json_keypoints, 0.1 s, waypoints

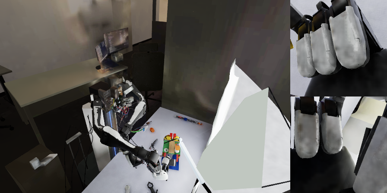R 535 -135 157, 33 93 -19, -10 23 97, 41, tips 33 107 76, 35 40 81, 22 77 10, 38 76 -3, 52 74 -17. L 383 -140 143, 35 91 -23, 12 -29 -95, 15, tips 33 -89 73, 34 -47 74, 21 -71 12, 35 -70 -1, 51 -70 -13. Camera 782 -809 1092, -45 72 -53, 85 53 0
{"right": {"points": [495.5, -246.0, 179.8, 538.2, -142.1, 127.6, 532.1, -127.9, 187.0], "thumb": [32.6, 107.5, 76.2], "index": [35.2, 40.4, 81.2], "middle": [22.3, 77.3, 9.7], "ring": [38.2, 75.7, -3.1], "little": [51.8, 74.1, -17.4]}, "left": {"points": [341.1, -249.2, 170.6, 385.4, -145.3, 126.3, 381.3, -135.2, 159.8], "thumb": [32.8, -89.2, 72.7], "index": [33.6, -47.0, 73.9], "middle": [21.2, -70.9, 11.7], "ring": [35.5, -69.9, -0.7], "little": [51.1, -69.6, -12.6]}}

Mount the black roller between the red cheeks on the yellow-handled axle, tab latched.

{"right": {"points": [493.7, -241.8, 176.8, 533.7, -132.7, 145.3, 531.7, -128.2, 164.7], "thumb": [32.6, 107.6, 76.1], "index": [35.2, 40.3, 81.2], "middle": [22.3, 77.3, 9.8]}, "left": {"points": [340.4, -248.8, 169.9, 383.7, -142.6, 133.1, 381.3, -137.0, 152.1], "thumb": [32.8, -89.2, 72.6], "ring": [35.5, -69.9, -0.6]}}
